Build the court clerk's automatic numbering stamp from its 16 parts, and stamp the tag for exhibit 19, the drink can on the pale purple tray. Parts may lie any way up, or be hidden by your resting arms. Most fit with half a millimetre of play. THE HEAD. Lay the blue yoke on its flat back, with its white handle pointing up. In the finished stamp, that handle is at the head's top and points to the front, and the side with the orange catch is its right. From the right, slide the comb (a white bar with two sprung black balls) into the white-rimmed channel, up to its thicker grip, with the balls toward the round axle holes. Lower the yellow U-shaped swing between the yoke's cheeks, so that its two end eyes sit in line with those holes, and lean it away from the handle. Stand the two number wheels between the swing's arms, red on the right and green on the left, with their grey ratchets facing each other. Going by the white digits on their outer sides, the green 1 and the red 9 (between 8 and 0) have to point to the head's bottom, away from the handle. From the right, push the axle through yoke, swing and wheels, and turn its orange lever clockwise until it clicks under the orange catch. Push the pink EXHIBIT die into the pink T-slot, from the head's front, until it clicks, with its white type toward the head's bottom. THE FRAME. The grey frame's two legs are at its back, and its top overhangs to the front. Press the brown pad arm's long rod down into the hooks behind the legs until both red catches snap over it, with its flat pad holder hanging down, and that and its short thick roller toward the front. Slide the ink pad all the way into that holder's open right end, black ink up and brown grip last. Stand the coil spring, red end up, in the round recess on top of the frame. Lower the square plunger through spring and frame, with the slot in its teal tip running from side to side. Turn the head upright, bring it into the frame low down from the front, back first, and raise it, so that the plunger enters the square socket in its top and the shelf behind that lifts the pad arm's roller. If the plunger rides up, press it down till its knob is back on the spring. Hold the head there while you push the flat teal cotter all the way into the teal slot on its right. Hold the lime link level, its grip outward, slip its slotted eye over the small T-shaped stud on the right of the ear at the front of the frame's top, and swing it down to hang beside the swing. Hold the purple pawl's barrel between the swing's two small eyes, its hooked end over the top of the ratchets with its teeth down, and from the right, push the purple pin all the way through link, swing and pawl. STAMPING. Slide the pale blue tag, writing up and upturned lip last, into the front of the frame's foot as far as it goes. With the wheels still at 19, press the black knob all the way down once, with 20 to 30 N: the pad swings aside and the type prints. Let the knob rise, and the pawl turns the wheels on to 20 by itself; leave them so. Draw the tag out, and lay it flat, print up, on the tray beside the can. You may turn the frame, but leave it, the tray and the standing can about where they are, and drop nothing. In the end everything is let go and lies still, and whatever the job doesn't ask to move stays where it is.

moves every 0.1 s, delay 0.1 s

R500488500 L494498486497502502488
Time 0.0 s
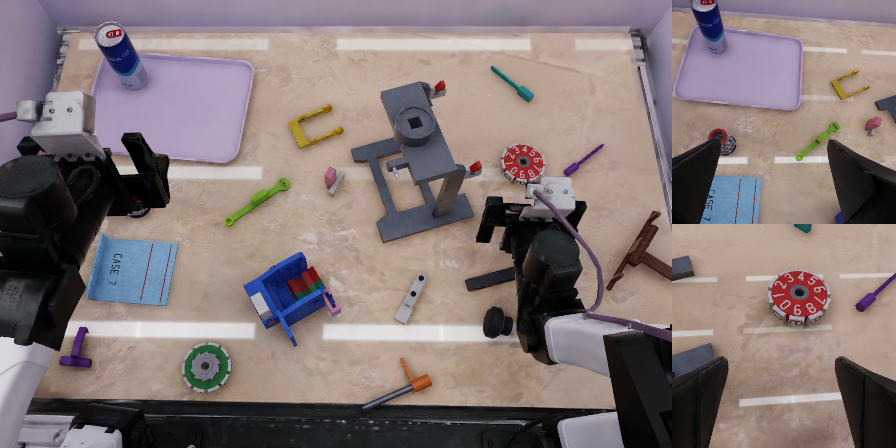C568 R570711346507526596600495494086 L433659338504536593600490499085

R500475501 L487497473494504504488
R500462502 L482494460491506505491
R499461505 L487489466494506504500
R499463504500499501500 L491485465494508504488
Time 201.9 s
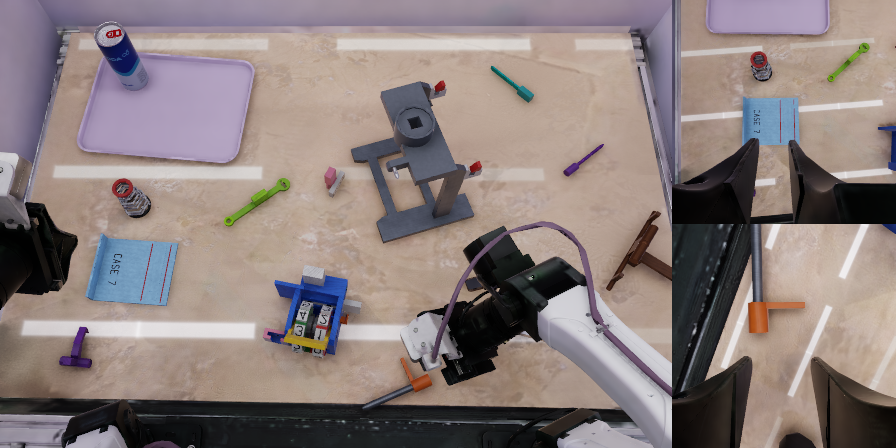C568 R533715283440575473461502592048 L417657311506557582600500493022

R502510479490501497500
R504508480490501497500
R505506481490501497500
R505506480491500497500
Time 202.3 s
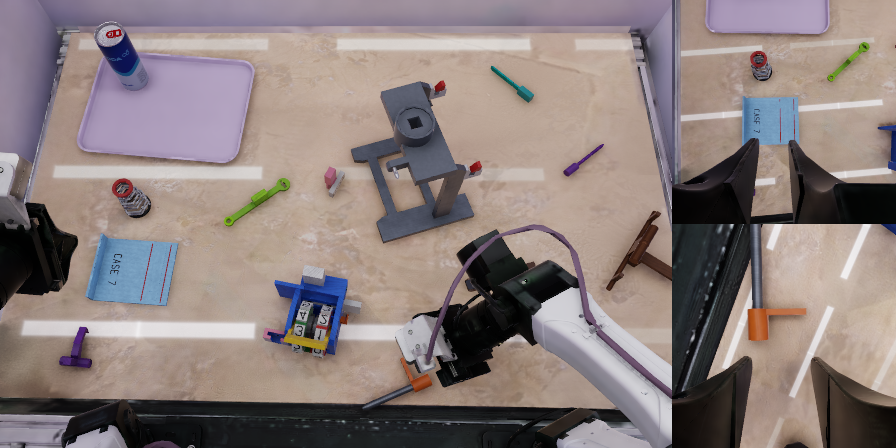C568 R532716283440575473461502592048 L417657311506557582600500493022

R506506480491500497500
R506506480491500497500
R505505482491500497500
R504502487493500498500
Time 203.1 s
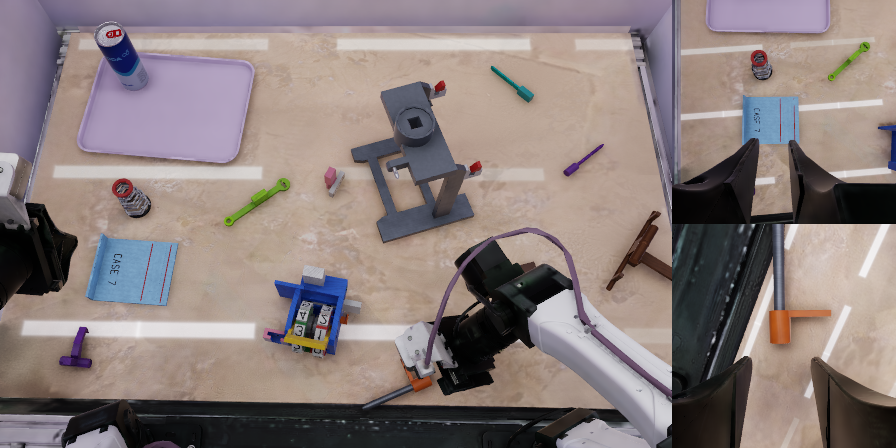C568 R533718278442574467462511592048 L417658311505557582600500493022

hold
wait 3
R496503501
R493507501501501500500
R491510500
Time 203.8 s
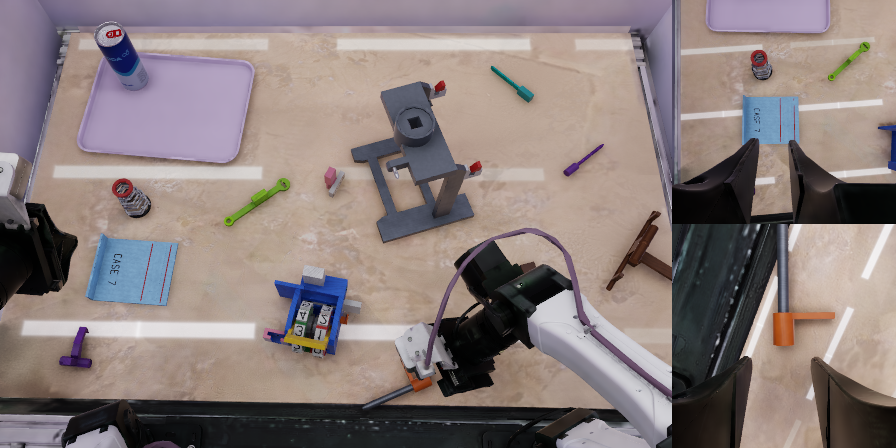C568 R533718277442574466461512591048 L417658311505557582600500493022

R489510502502502501500
R491507504503502501500
R491507505503502501500
R492507505503502501500
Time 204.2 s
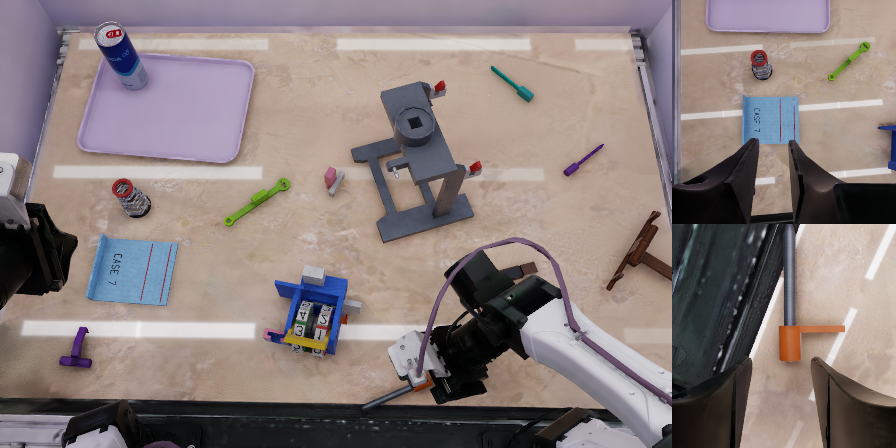C568 R531720275442574466462513591048 L417658311505557582600500493022

R492507505503501501500
R493507504
R493507503502500501500
R493507502
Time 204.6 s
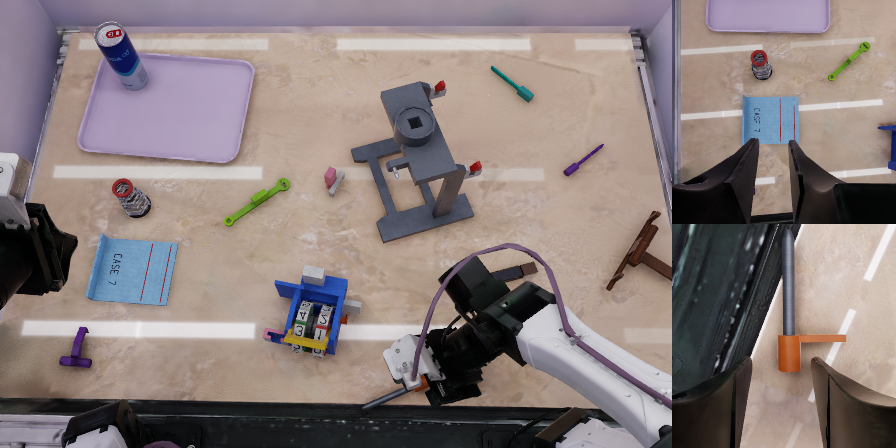C568 R529722274442574466461512592048 L417658311505557582600500493022

R495505503
R496504505
R497503506
R497502506
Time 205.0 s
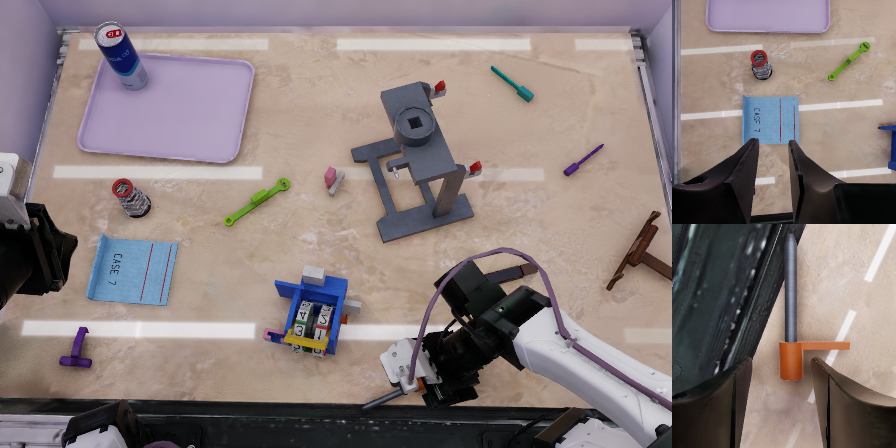C568 R528723274442574466461512591048 L417658311505557582600500493022

R497502505
R498503505
R498502505
R499502503
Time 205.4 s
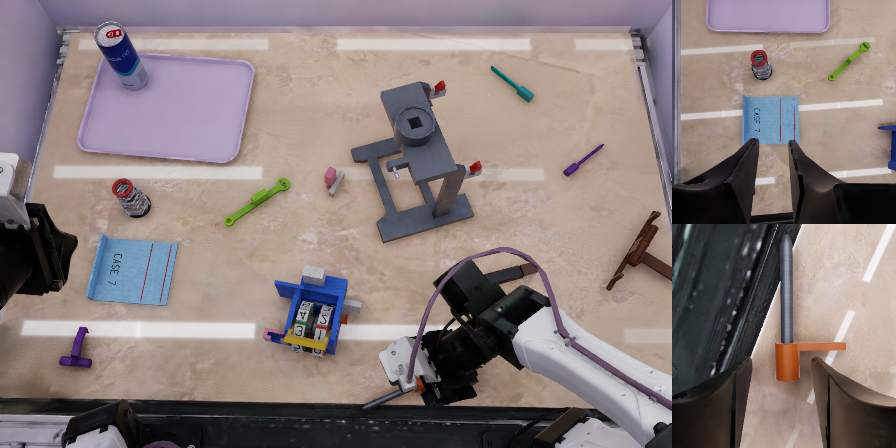C568 R528723274441574466462511592048 L417658311505557582600500493022

R500501502
hold
hold
hold
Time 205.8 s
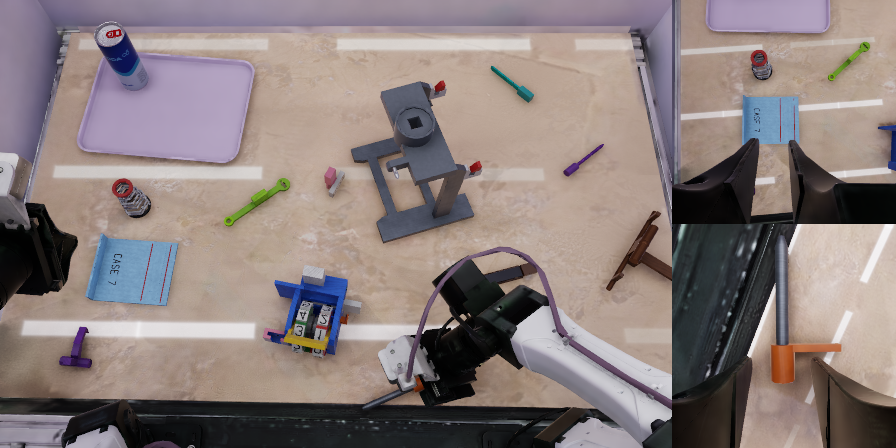C568 R528723275441574467462510592048 L417658311505557582600500493022

R501500500500500499460
R501500501500500499460
R501500501500500499465
R501500501500500499482
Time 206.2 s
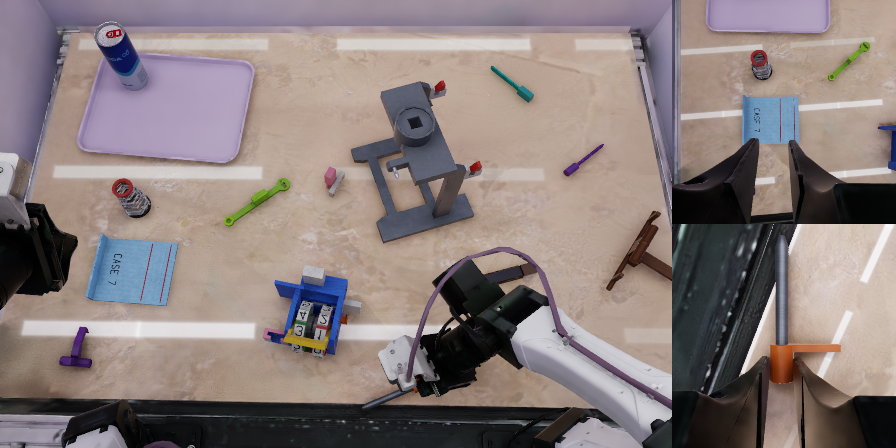C568 R528723275441574467462510592019 L417658311505557582600500493022

R501500501500500499482
R501500501500500499482
R499496502501500500490
R498492504502500501490
R499486503501500500490
R499480502
R499471502
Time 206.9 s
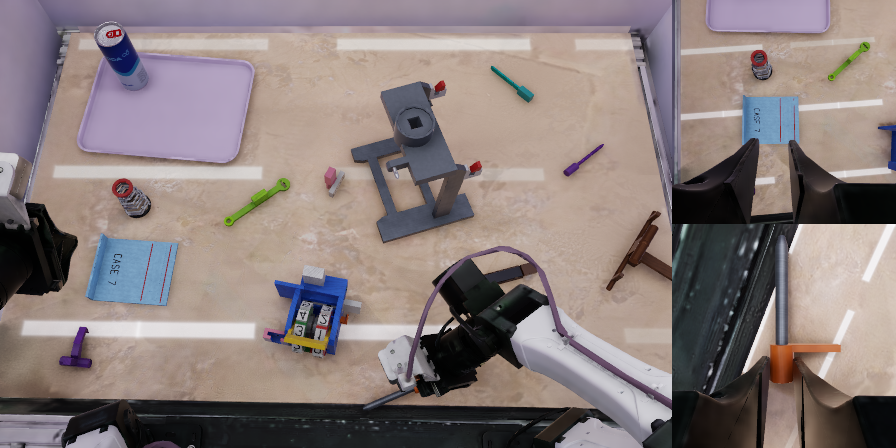C568 R528722274442574466462513592019 L417658311505557582600500493022

R499465502
R499471501
R500481500
R501491498
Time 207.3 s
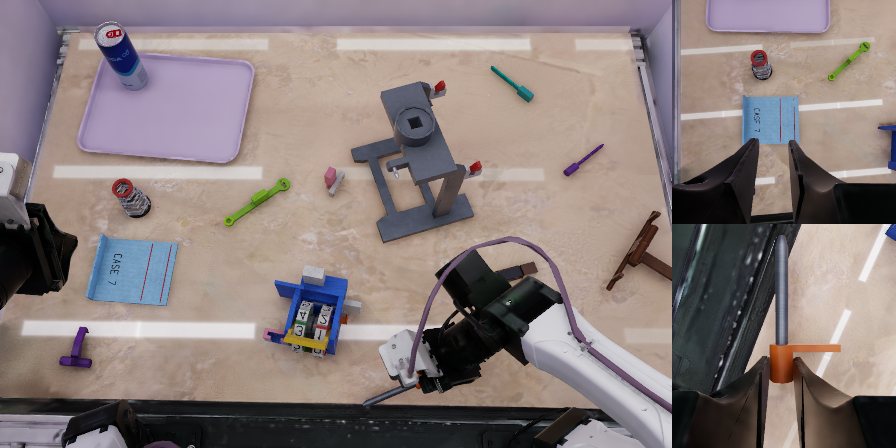C568 R528715275441574467462510592019 L417658311505557582600500493022

R500493500
R498493502
R498493503
R497493503
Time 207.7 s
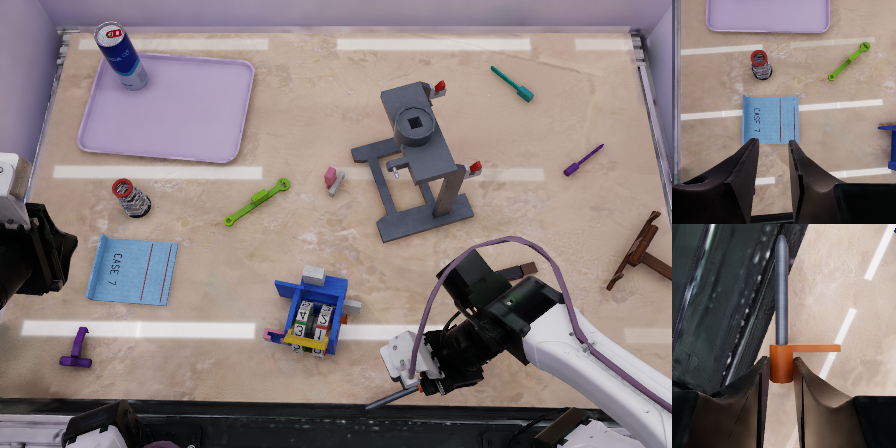C568 R528715274442574466462512592019 L417658311505557582600500493022

R497494503
R498497502
hold
hold
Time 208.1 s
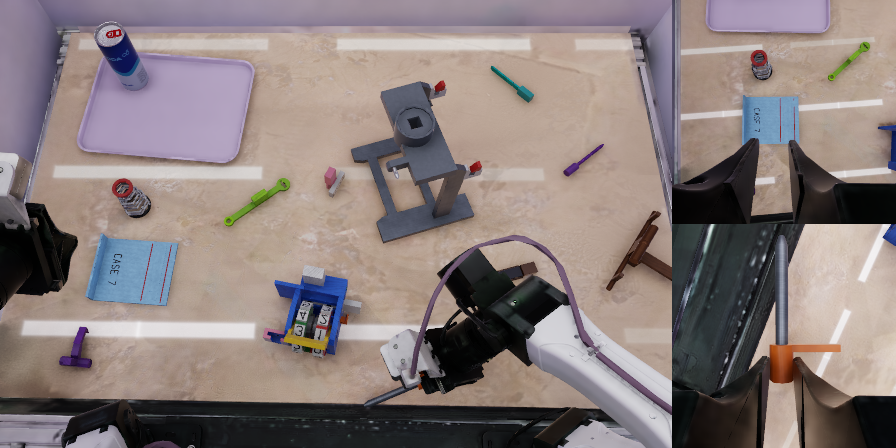C568 R528713275441574467462510592019 L417658311505557582600500493022

hold
R500502502503502500490 L507505501500506500500
R500505504507505501490 L514511502501511499500
R500507506510508501490 L521516503501516498500
R502511506511510501490 L525515504503519498500
R501511509514514502490 L532512505506524498500
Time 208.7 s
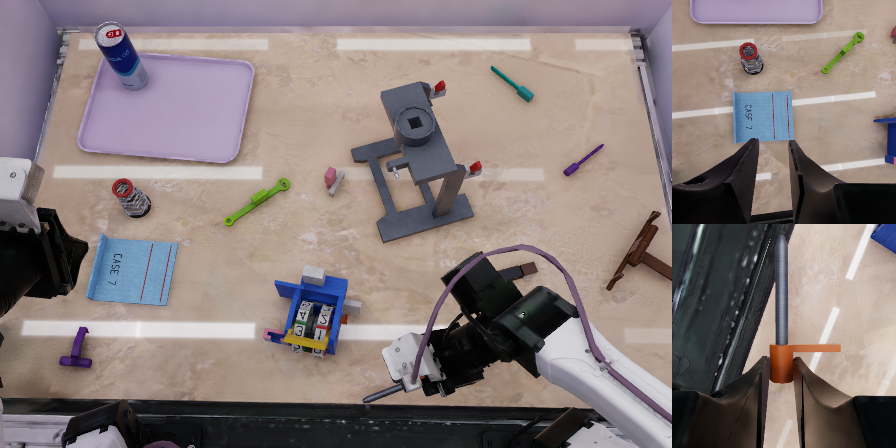C568 R528713276439575476466502594019 L420664311513560579599496486022

R500509512517517503490 L536511505509528497500
R499506514520519505490 L540512504510531496505
R497503518521520506490 L541512504511532496505
R497504521521522506490 L543513505510533495505
